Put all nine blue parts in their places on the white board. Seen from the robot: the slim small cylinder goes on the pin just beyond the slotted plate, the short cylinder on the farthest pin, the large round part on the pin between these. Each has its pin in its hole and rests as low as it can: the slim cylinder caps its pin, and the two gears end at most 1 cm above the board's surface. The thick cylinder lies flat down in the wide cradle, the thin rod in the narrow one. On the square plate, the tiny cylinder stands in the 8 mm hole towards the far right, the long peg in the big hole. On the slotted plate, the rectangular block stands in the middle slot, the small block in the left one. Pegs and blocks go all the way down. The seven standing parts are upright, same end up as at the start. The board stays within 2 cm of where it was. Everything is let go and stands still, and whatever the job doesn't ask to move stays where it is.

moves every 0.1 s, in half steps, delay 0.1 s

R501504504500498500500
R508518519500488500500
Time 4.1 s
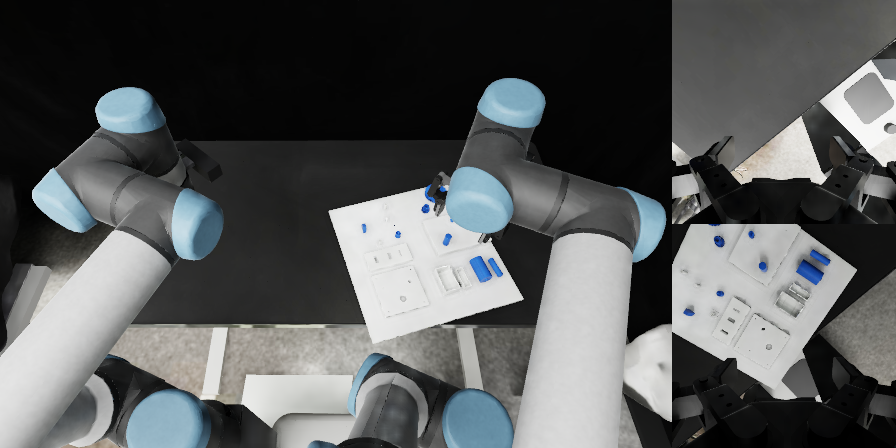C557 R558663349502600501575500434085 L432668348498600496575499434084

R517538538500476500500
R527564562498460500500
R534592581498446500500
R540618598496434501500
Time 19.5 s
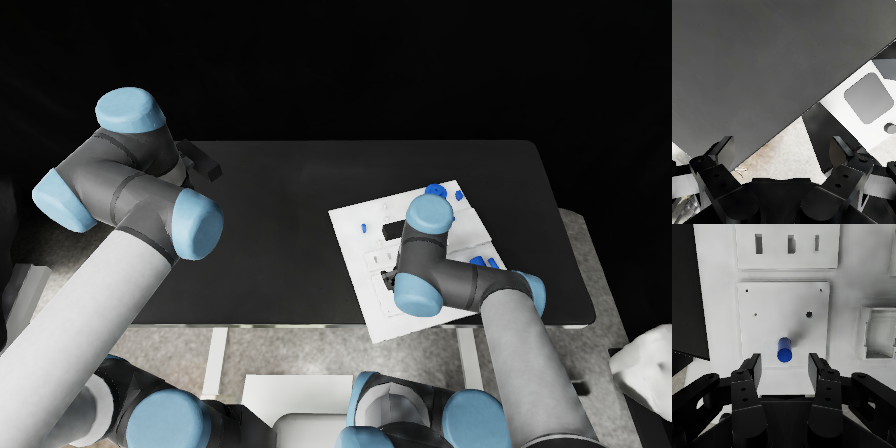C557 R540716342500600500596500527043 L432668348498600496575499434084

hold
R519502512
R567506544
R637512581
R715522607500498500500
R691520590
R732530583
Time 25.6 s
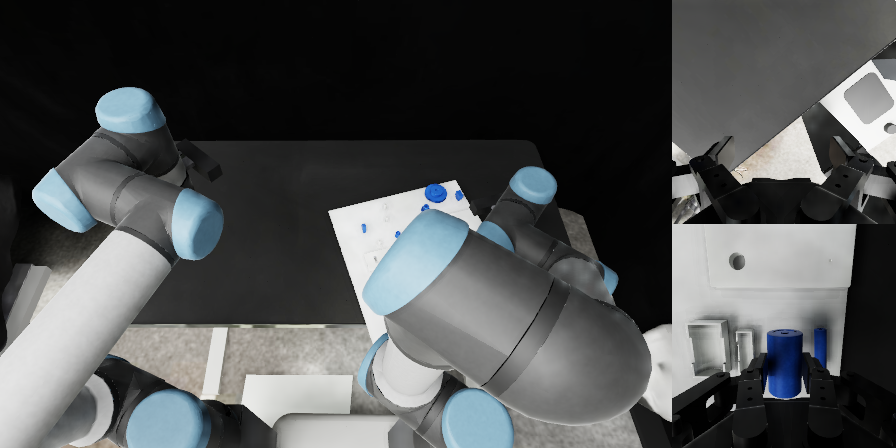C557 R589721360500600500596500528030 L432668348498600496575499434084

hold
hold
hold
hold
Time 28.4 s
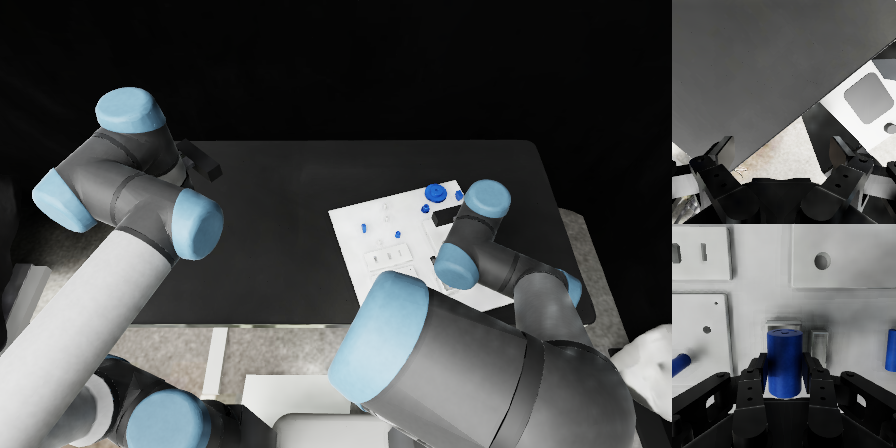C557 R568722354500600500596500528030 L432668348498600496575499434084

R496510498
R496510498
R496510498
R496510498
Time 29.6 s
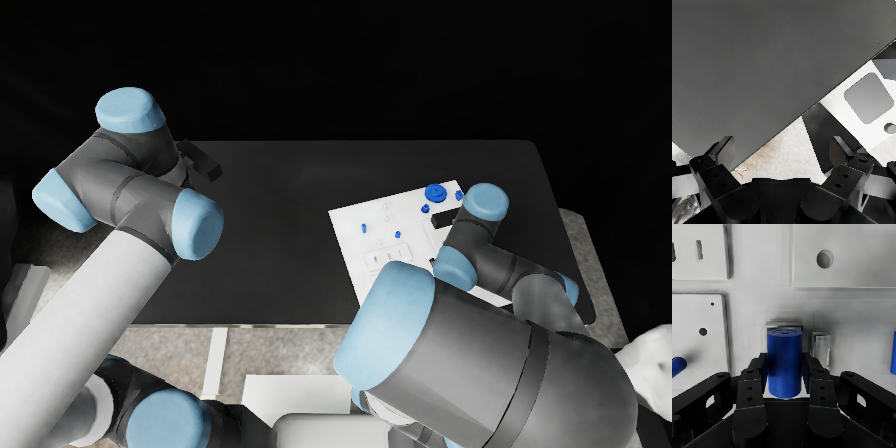C557 R568724354500600500596500528030 L432668348498600496575499434084

R496506498
R496506498
R498504500
R498504500
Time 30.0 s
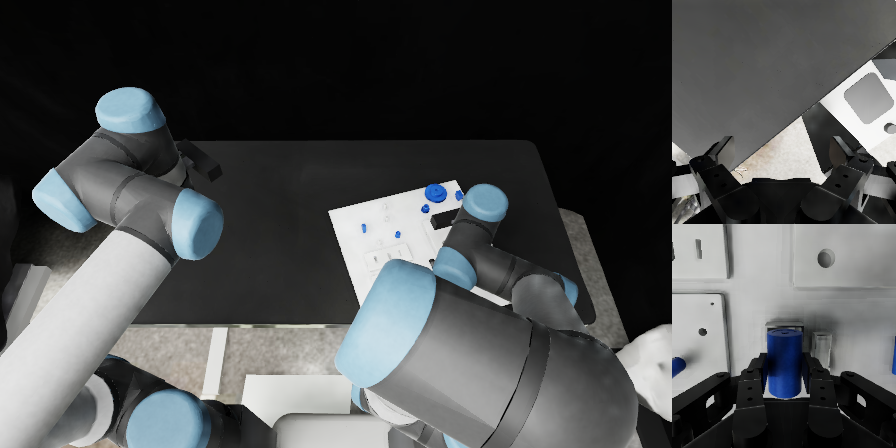C557 R568725354500600500596500528030 L432668348498600496575499434084

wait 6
R500502500
R500506500
R500510500
R500514500
R502516500
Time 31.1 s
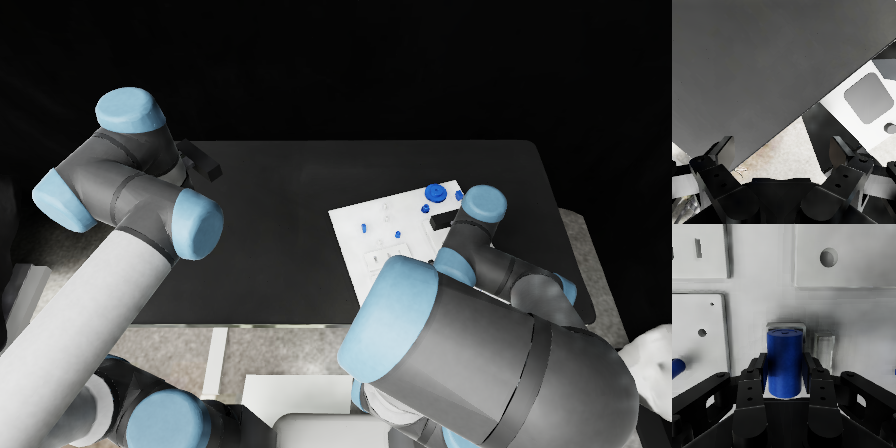C557 R568726354500600500596500528030 L432668348498600496575499434084

R502516500
R502514500
R502512500
R500510500
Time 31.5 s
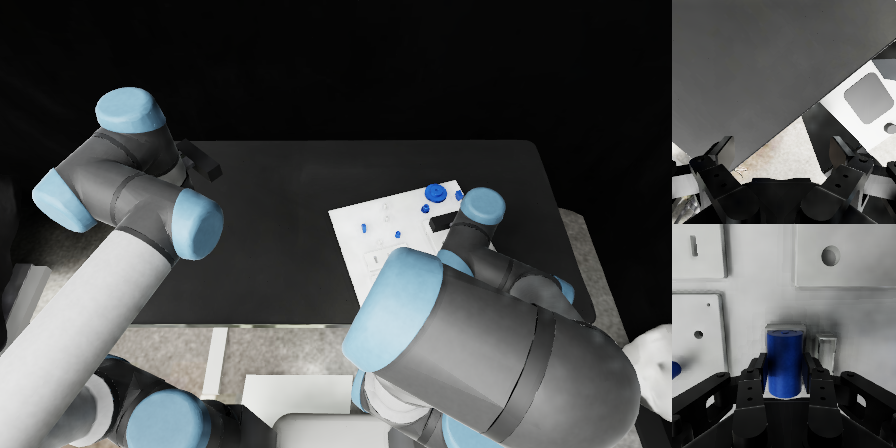C557 R568728354500600500596500528030 L432668348498600496575499434085

R500508500
R500504500500502500514
R500502500500502500509
R500502500500502500509
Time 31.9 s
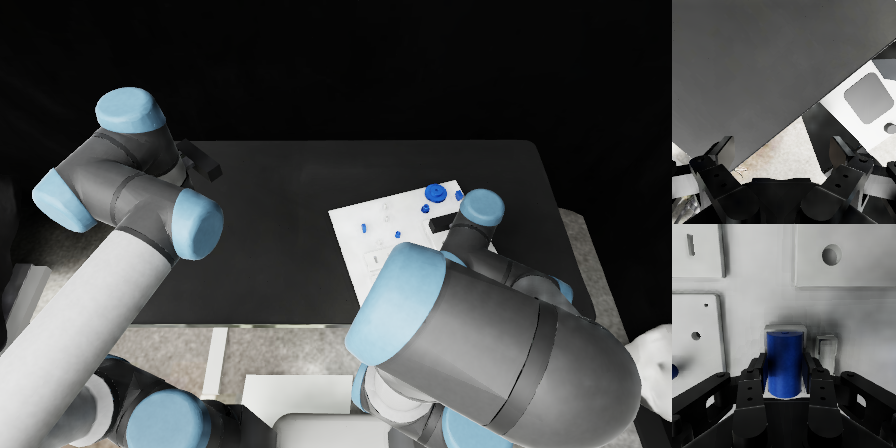C557 R568729354500600500596500528030 L432668348498600496575499434084

R500500500500500500509
R500500500500500500505
hold
hold
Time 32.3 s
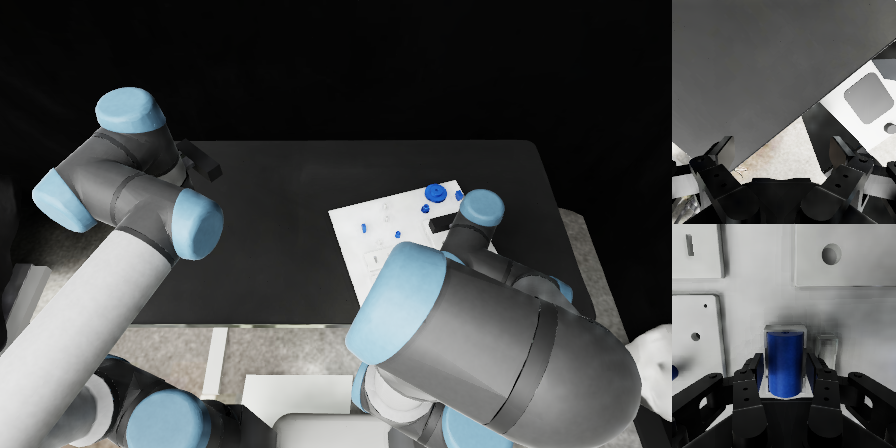C557 R568729354500600500596500527039 L432668348498600496575499434084

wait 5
R500488500
R500476500
R500464500
R502466502
R502462502
R502458502
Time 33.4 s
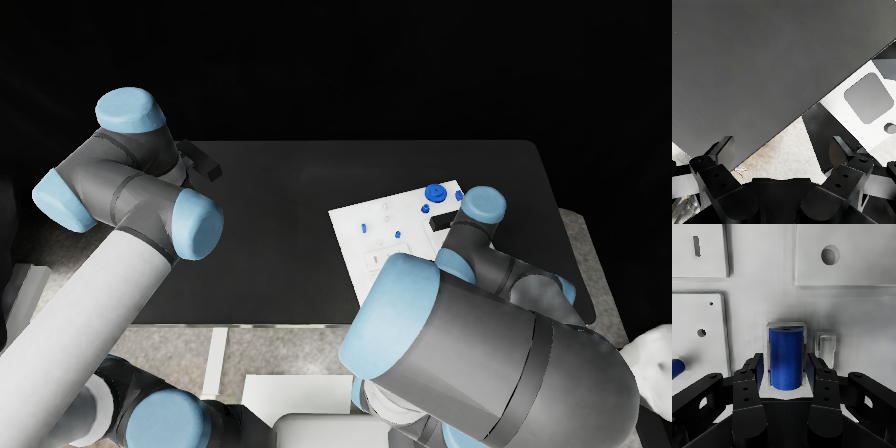C557 R567725354500600499596500527039 L432668348498600496575499434084

R502454502
R502456502
R501466504
R503476504
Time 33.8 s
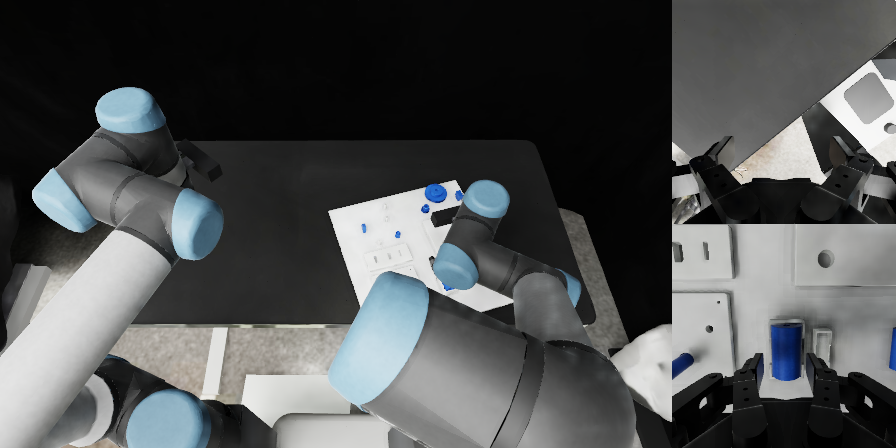C557 R567721353500600499596500527039 L432668348498600496575499434084

R503484504
R503490504
R502494502
R502494502
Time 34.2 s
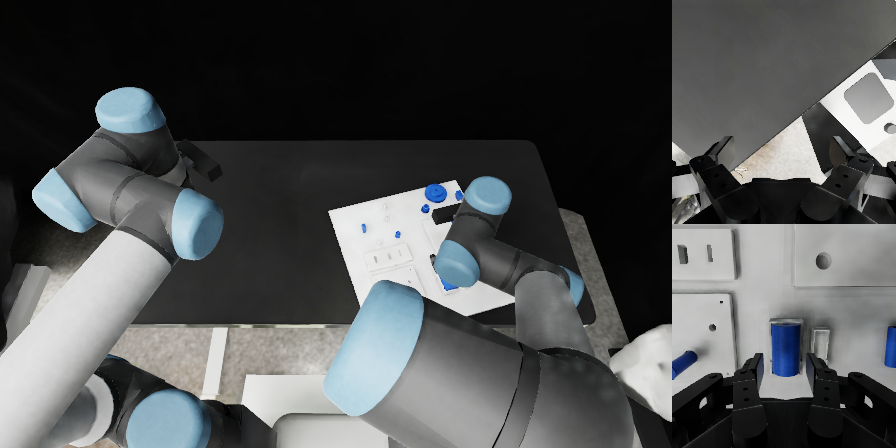C557 R568720354500600499596500527039 L432668348498600496575499434084

R502496502
R502496502
hold
hold
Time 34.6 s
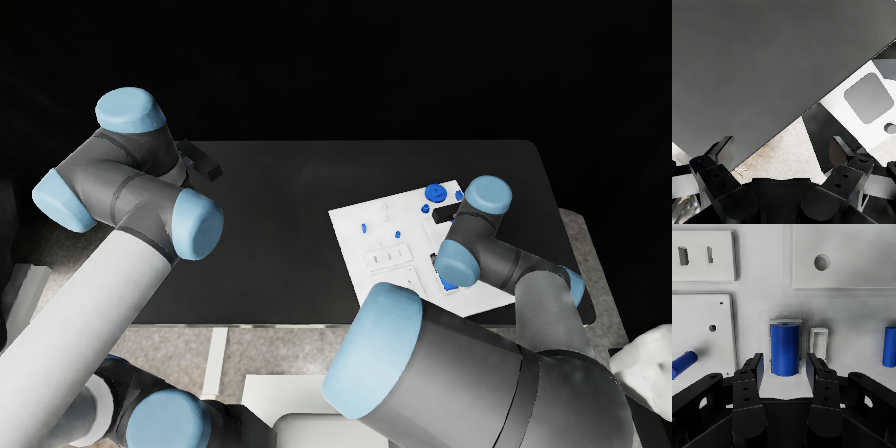C557 R568719354500600500596500527039 L432668348498600496575499434084

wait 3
R537508515500498500500
R624526543500494500500
R712550560500490500500
R695546554500490500500
R696550542500490500500
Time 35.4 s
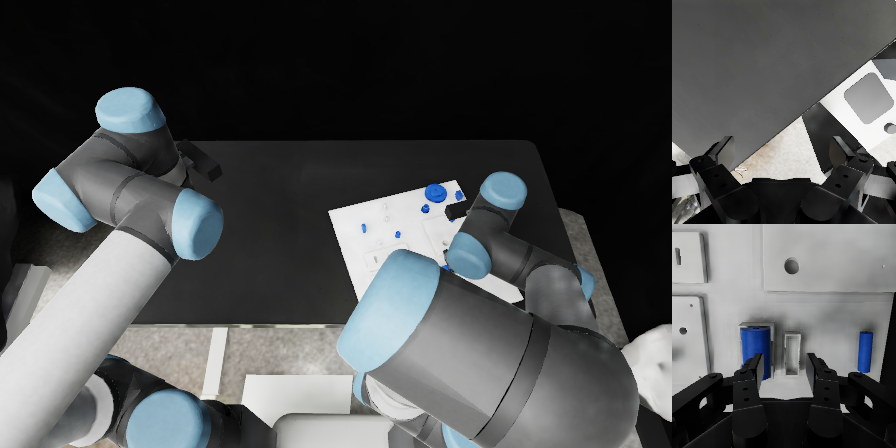C557 R583722359500600500595500530039 L432668348498600496575499434084

R636538525500492500500
R587526513
R550516506
R524510503
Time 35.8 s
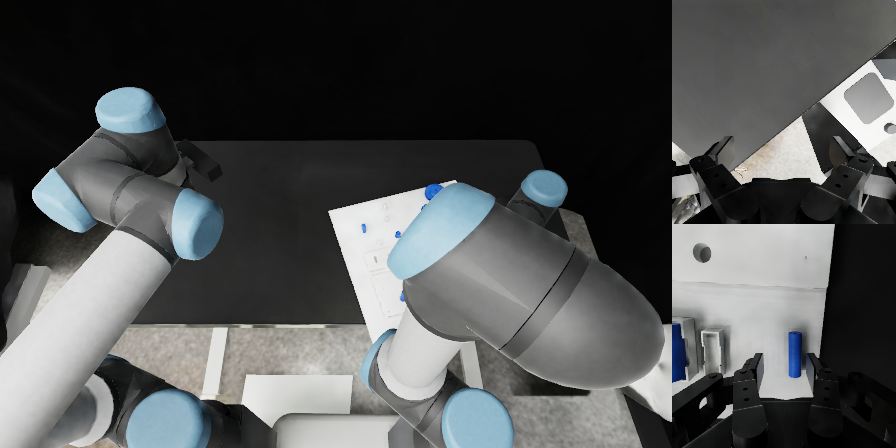C557 R598725362500600500595500533039 L432668348498600496575499434084

R512506501
R506504501
R502504500
hold
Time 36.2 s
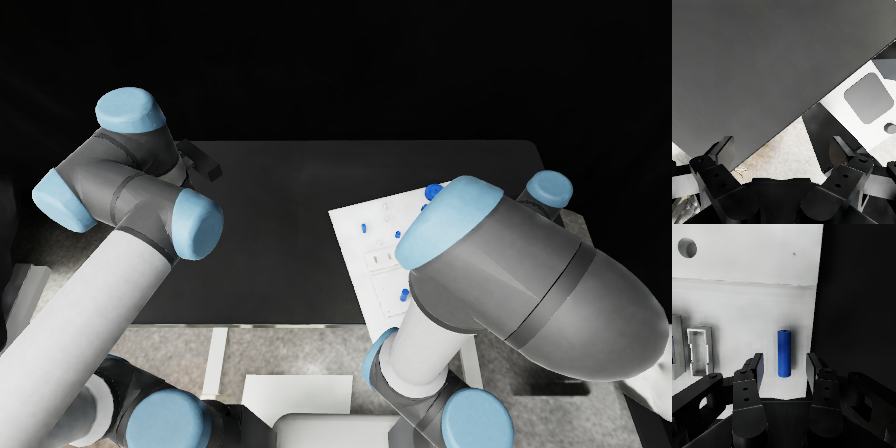C557 R600726362500600500594500533039 L432668348498600496575499434084

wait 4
R498510500
R498526500
R498536500
R496532500
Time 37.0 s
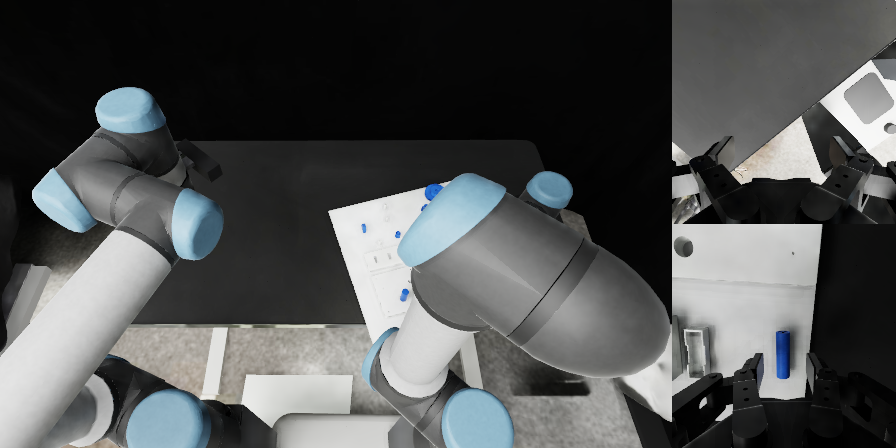C557 R600728363500600500594500533039 L432668348498600496575499434084

R496524500
R496514500
R496508500
R496504500
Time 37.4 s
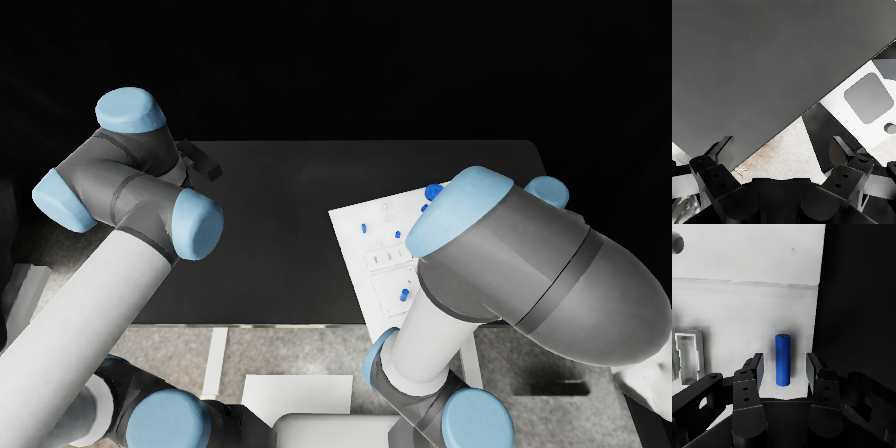C557 R600730363500600500594500533039 L432668348498600496575499434084

R498504500
hold
hold
hold
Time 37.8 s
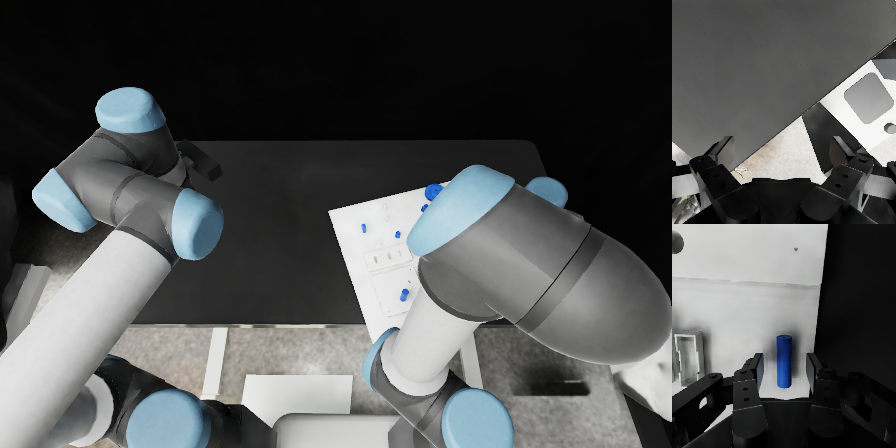C557 R600731363500600500594500533039 L432668348498600496575499434084

hold
hold
R500498500500500500461
R500498500500500500461
R500498500500500500461
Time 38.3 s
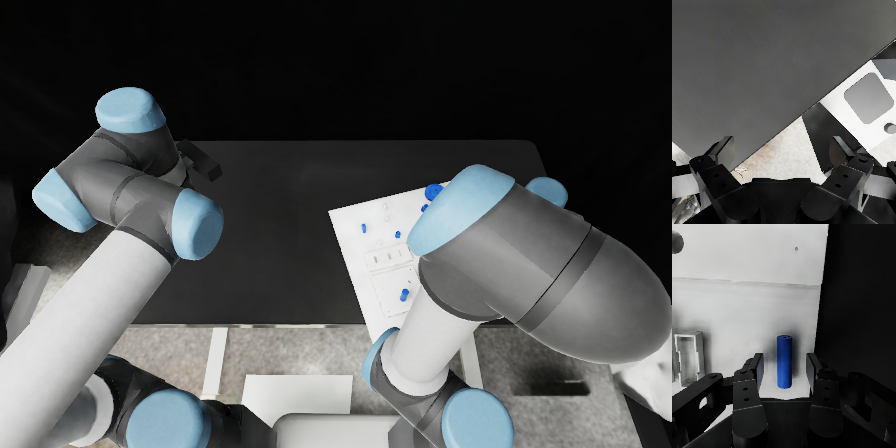C557 R600731363500600500594500533039 L432668348498600496575499434084

hold
R500498500500500500475
R500498500500500500487
R500498500500500500487
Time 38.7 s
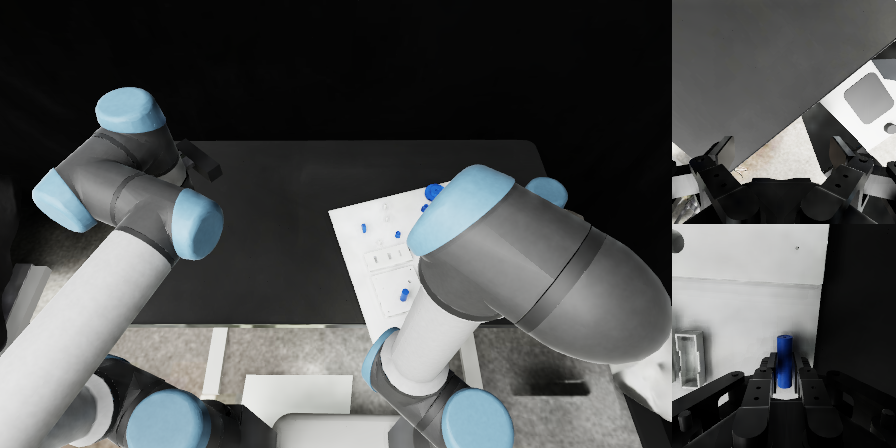C557 R600731362500600500594500533013 L432668348498600496575499434084

R502498500500500500487
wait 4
R502488502
R500476502
R500466500
R500472500
R500480500
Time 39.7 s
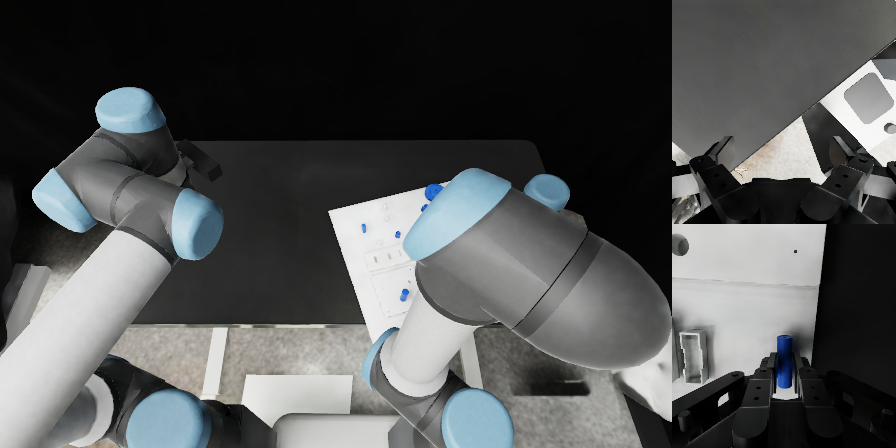C557 R600729363500600500594500533013 L432668348498600496575499434084

R500488500
R500494500
hold
hold
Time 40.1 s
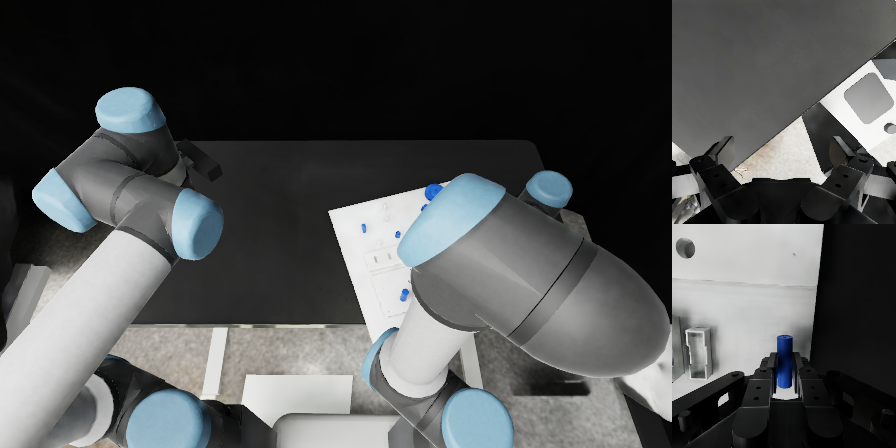C557 R600727363500600500594500533013 L432668348498600496575499434084

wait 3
R453496488500504500490
R372490460500510500490
R332490441500514500490
R352492446500512500490
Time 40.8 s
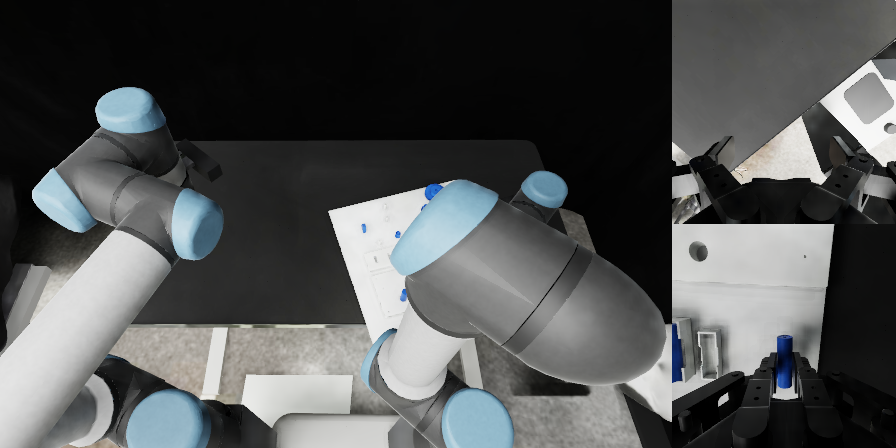C557 R592726361500600500595500531013 L432668348498600496575499434084

R392496459500508500490
R437500472
R468502484
R483502492
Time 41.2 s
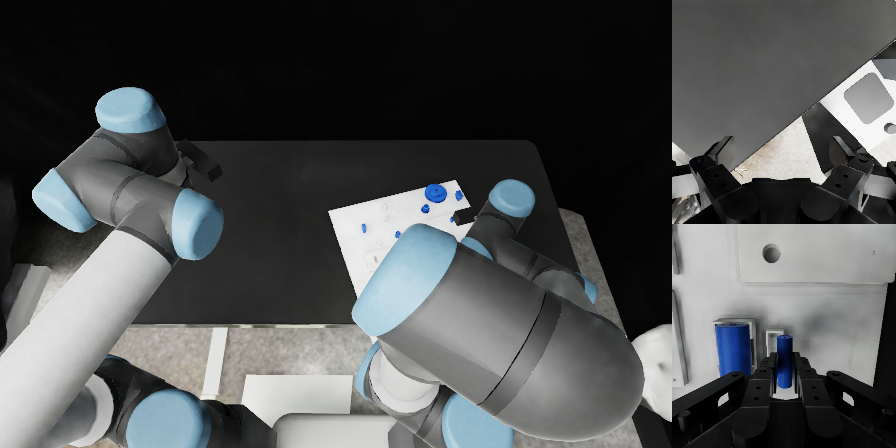C557 R580725356500600500596500528013 L432668348498600496575499434084

R491502495
R494502497
hold
hold
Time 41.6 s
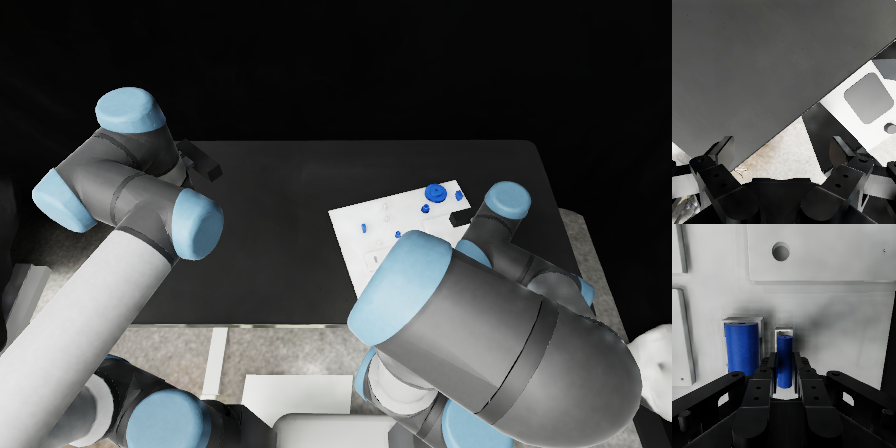C557 R578725355500600500596500528013 L432668348498600496575499434084

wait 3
R502504500
R500506500
R498510500
R498510500
R498512500
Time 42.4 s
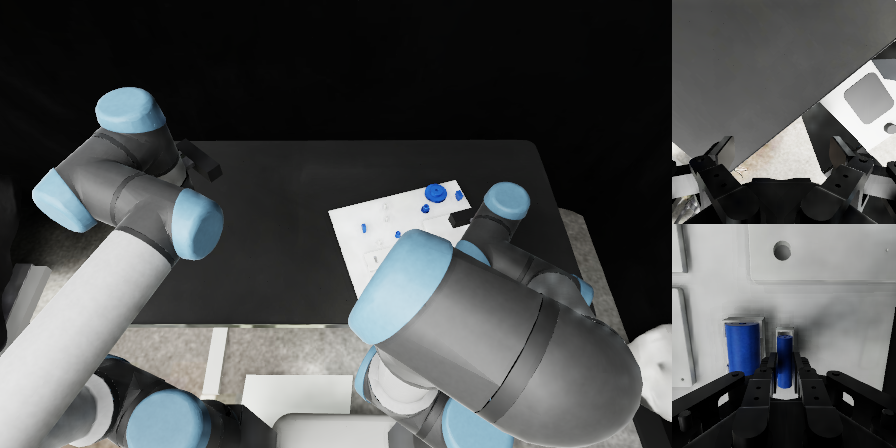C557 R578725355500600500596500528013 L432668348498600496575499434084

R498510500
R498510500
R500510500
R500508500
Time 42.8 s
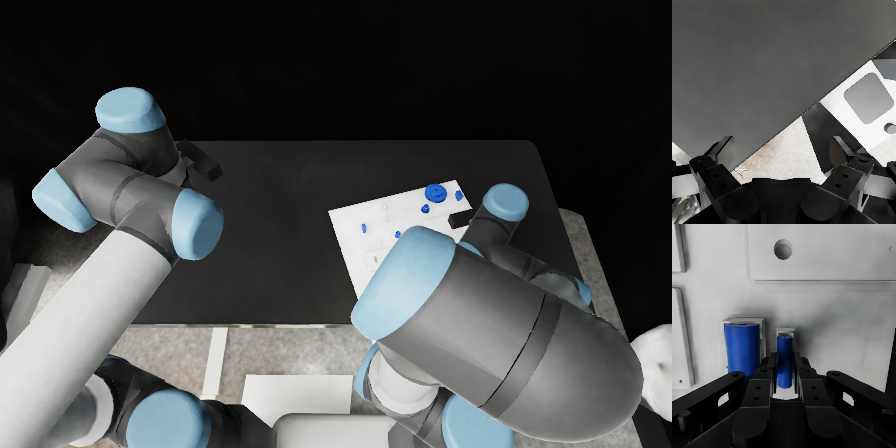C557 R578727355500600500596500528013 L432668348498600496575499434084

R500508500
R500508500
R500506500
R500506500
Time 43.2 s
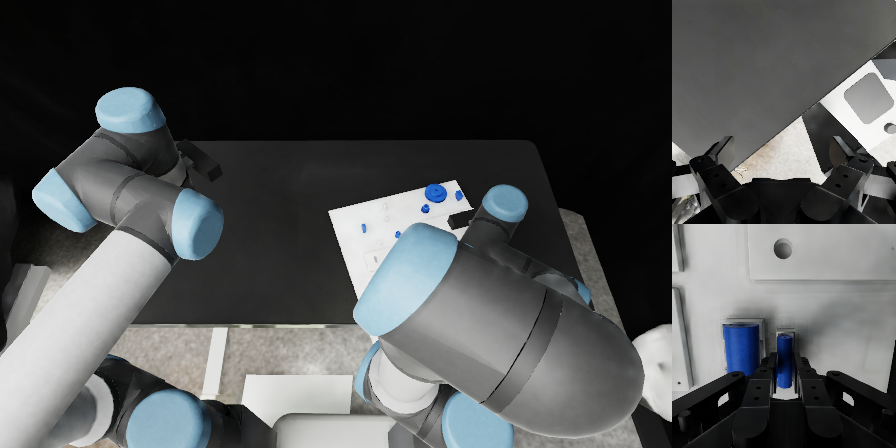C557 R578727355500600500596500528013 L432668348498600496575499434084

R500506500
R500506500
R500506500
R500506500
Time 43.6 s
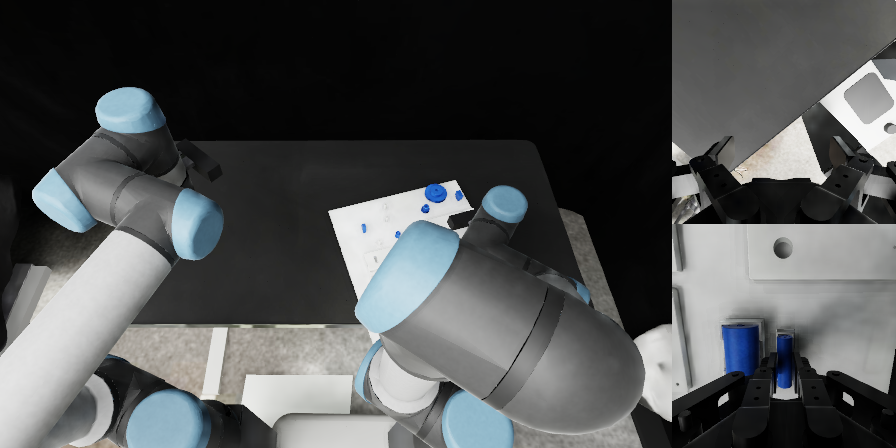C557 R578728355500600500596500528013 L432668348498600496575499434084

R500506500
R500506498
R500506498
R500506500
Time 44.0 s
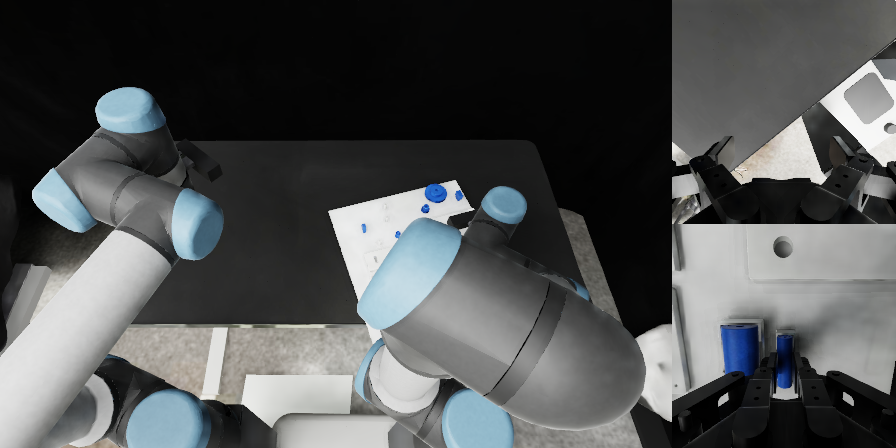C557 R578729355500600500596500528013 L432668348498600496575499434084

R500504500
hold
hold
hold
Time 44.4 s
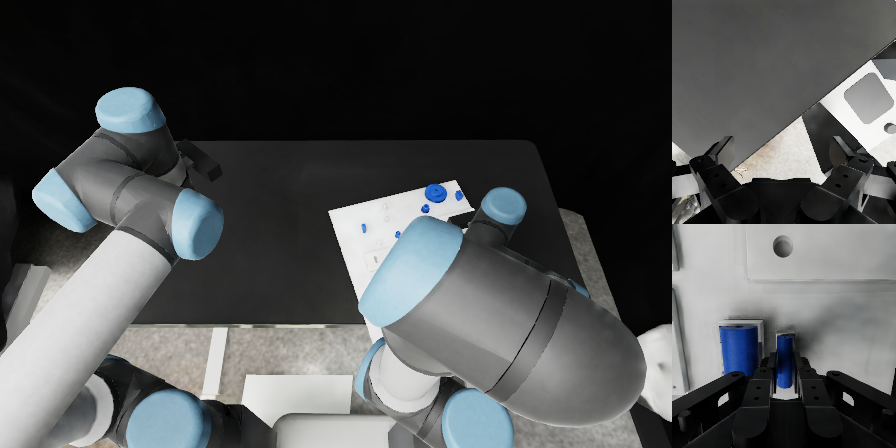C557 R578729355500600500596500528013 L432668348498600496575499434084

hold
R500502498500500500514
R500502498500500500505
R500502498500500500505
R498500498500500500505
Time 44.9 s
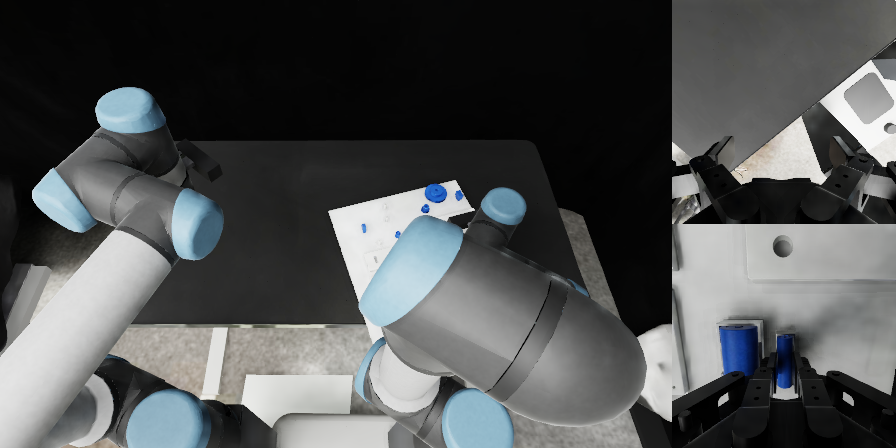C557 R578729355500600500596500528017 L432668348498600496575499434084

R500500500
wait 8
R500486502
R500474500
R500464500
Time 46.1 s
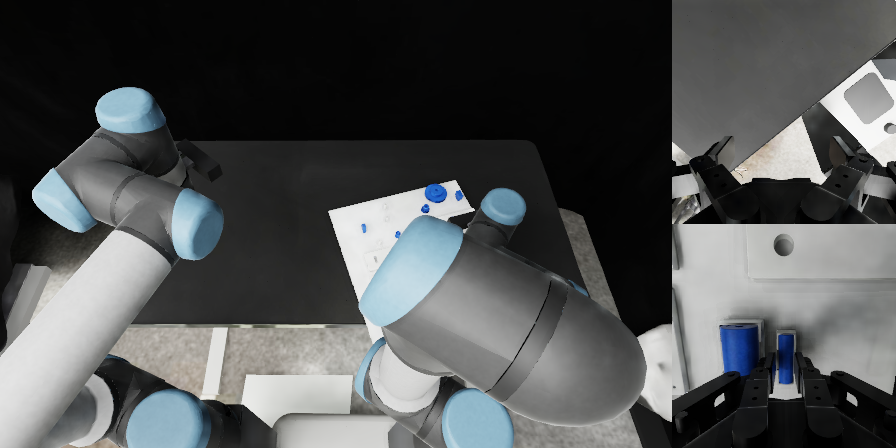C557 R578729355500600500596500528018 L432668348498600496575499434084

R500460500
R500464500500500500506
R500468500500500500506
R500478500500500500506
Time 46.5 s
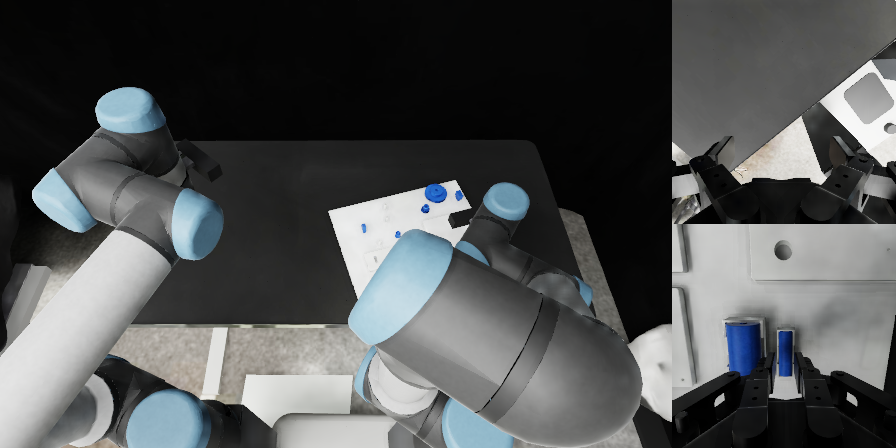C557 R578725355500600500596500528018 L432668348498600496575499434084

R500484500500500500505
R500490500
R500494500
hold
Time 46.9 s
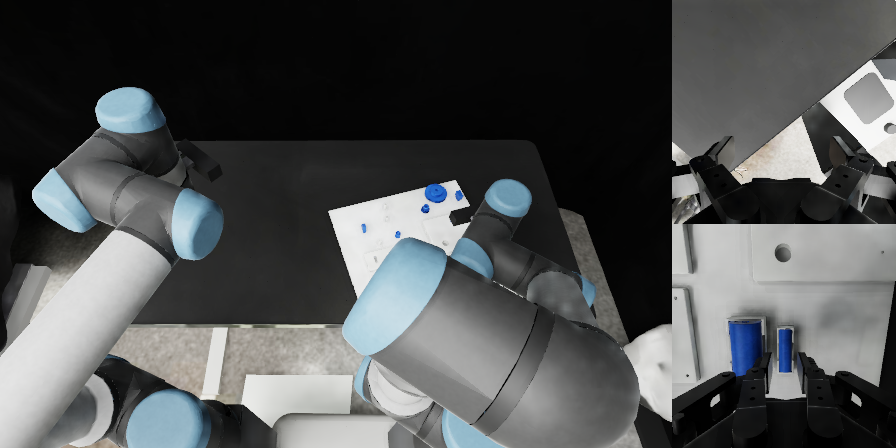C557 R578723355500600500596500528024 L432668348498600496575499434084

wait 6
R502498516
R508492563
R513488624
R511492689
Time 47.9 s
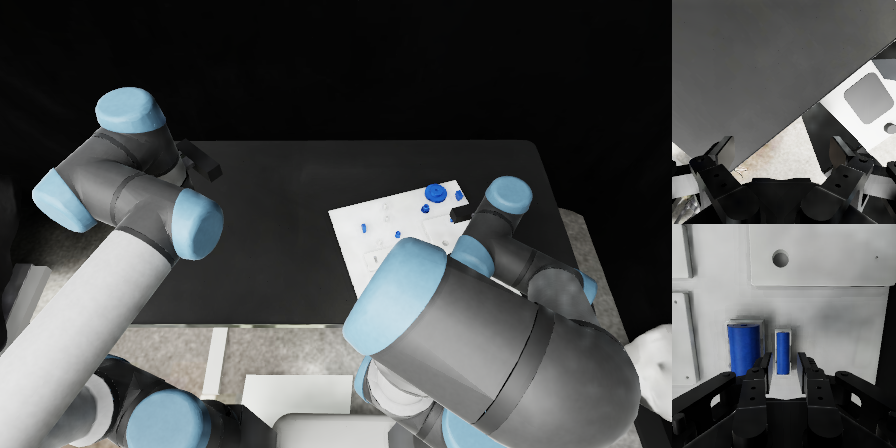C557 R579722359500600500596500528024 L432668348498600496575499434085

R500502730
R487514736
R479520701
R481520641
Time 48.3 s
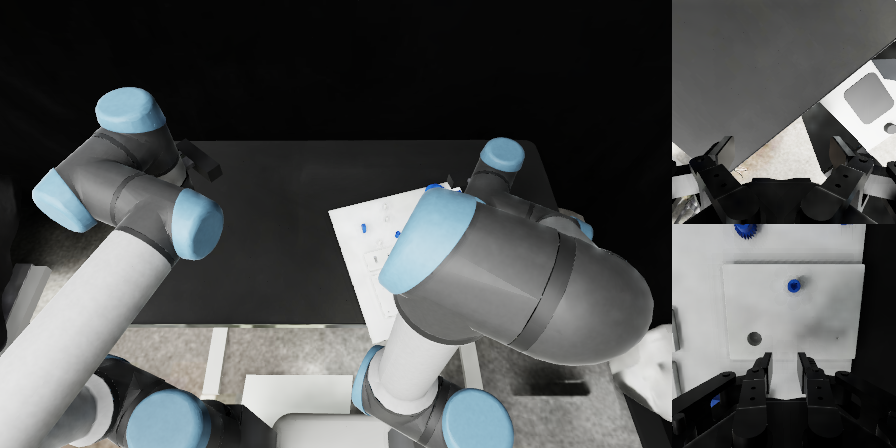C557 R580721386500600501596500528024 L432668348498600496575499434085

R484516585
R491512543
R494510519
R495508509
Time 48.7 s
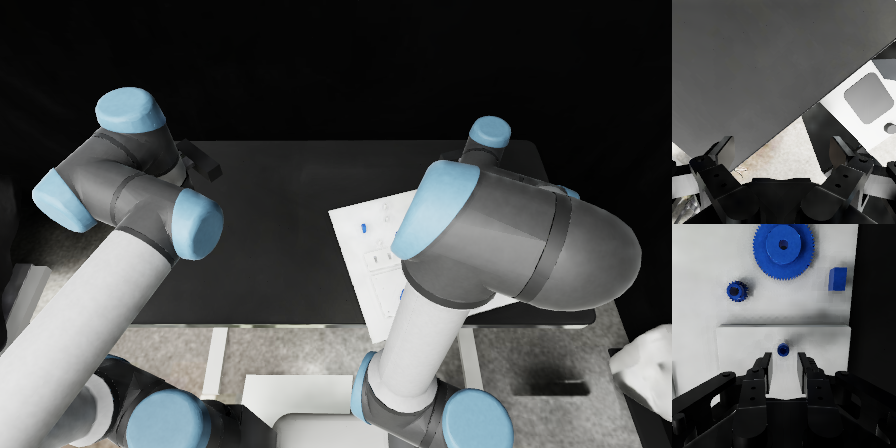C557 R578722396500600501596500528024 L432668348498600496575499434085

R496506503
R498506502
R498504500
hold
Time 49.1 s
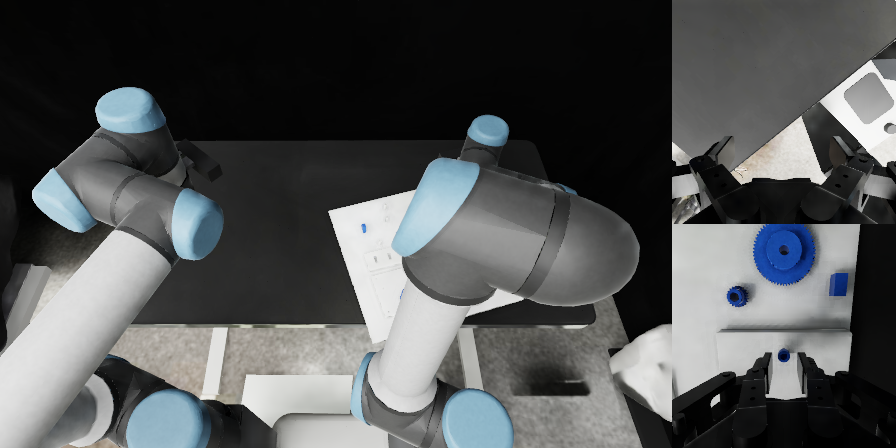C557 R578723397500600500596500528024 L432668348498600496575499434085

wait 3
R500510498
R500528500
R500538500
R500536500
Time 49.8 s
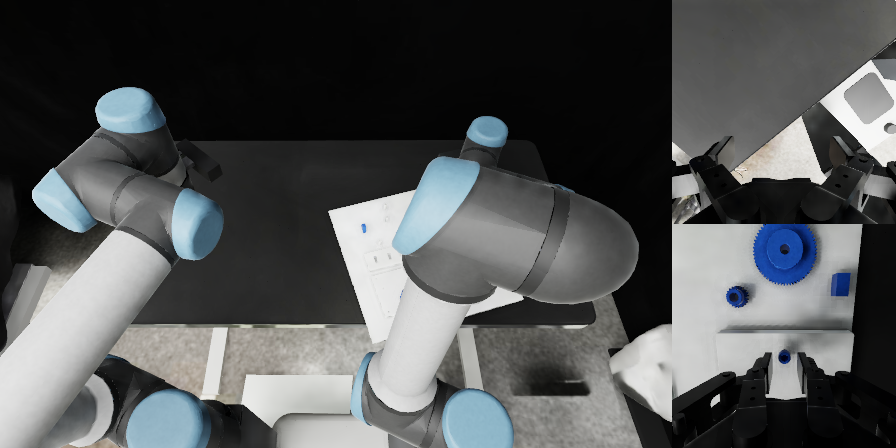C557 R578724397500600500596500528024 L432668348498600496575499434085

R500526500
R500516498
R498508498
R498506498
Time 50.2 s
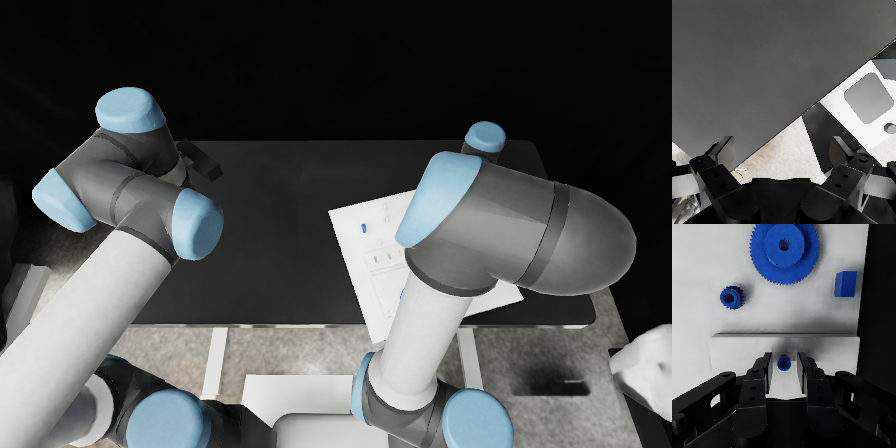C557 R578728397500600500596500528024 L432668348498600496575499434085

hold
hold
hold
hold
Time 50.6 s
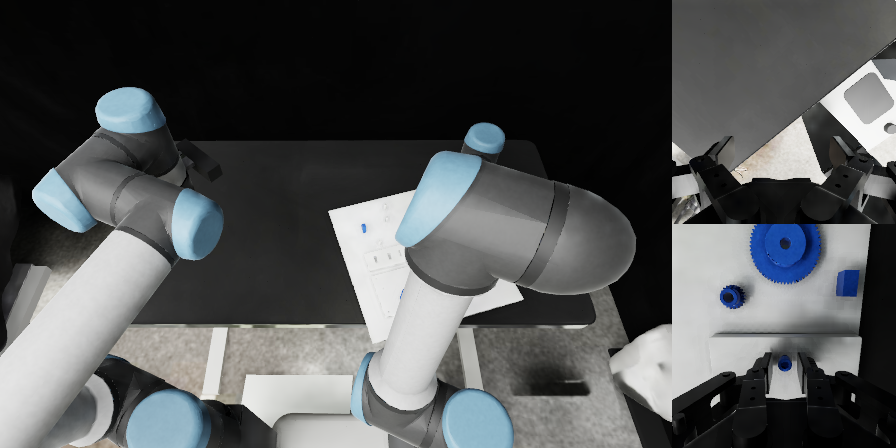C557 R577728397500600500596500528024 L432668348498600496575499434085

hold
hold
R500498500500502500476
R500498500500502500476
R502498500500500500476
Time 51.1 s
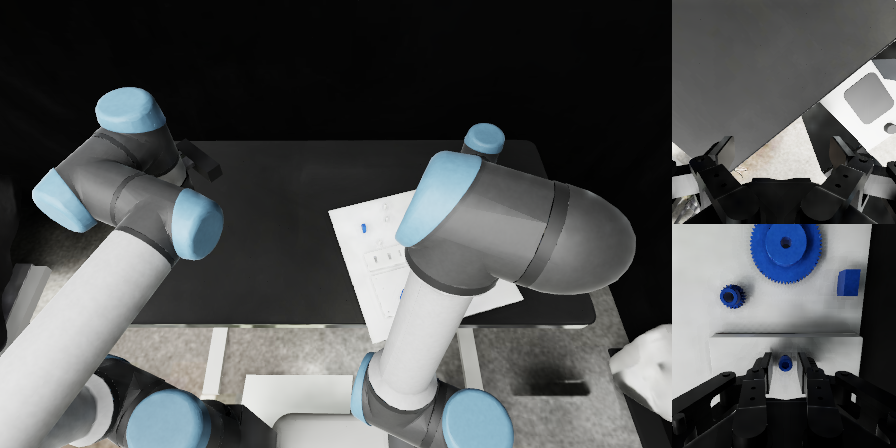C557 R577728396500600500596500527024 L432668348498600496575499434085

hold
R500498500500500500489
R500498500500500500488
R500498500500500500488
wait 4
R502496502
R502494502
R502492502
R502490502
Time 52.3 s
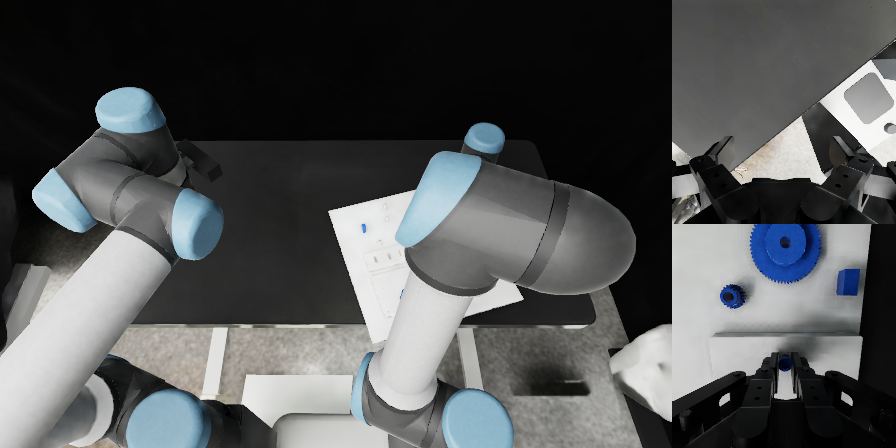C557 R577728396500600500596500527011 L432668348498600496575499434085

R502488502
R502486502
R502484502
R502482502
